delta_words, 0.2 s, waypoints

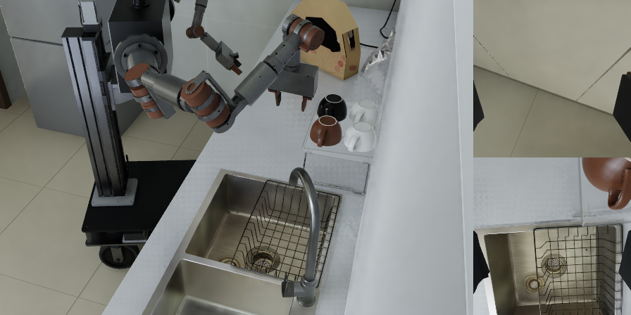R 164 818 1281, 8 97 22, 93 1 -37, 71. L 10 1254 2291, 69 73 3, 4 0 -100, 72. Base. Head -49 40. Camera 1136, 0 63 78, 100 0 0

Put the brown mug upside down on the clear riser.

R left 38 up 34 away 1 tipaway 0 open 1 L right 1 tipaway 0 B500500499 E502499
